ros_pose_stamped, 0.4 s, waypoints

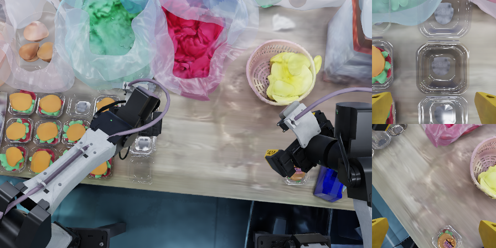R 261 -227 255, 39 40 -83, 71 -71 -1, 93. L 347 136 86, 42 2 -91, -6 -100 -5, 86. Camera 107 -8 953, 25 1 -97, 3 -100 0
right_pose: {position: {x: 0.2611, y: -0.2274, z: 0.2552}, orientation: {x: -0.885, y: -0.363, z: -0.268, w: 0.118}}
right_gripper: {position: 0.0932}
left_pose: {position: {x: 0.3467, y: 0.1360, z: 0.0858}, orientation: {x: -0.976, y: 0.034, z: -0.213, w: 0.017}}
left_gripper: {position: 0.0862}

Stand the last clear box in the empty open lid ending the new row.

right_gripper: {position: 0.0940}
left_pose: {position: {x: 0.2902, y: 0.1630, z: 0.1933}, orientation: {x: -0.959, y: 0.026, z: -0.282, w: -0.008}}
